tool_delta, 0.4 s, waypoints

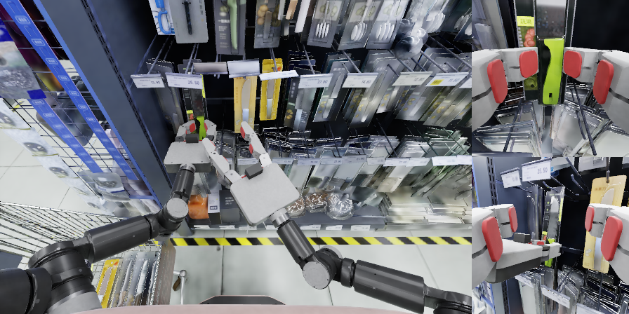R -41 467 469, -49 -18 85, 87 0 50, 106. L -152 590 659, 1 21 98, 100 1 -1, 21. Base. Camera 1461, -2 77 64, 100 2 0

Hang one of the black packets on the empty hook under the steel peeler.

R500500500500500500500 L504504499499500501533 B500500500
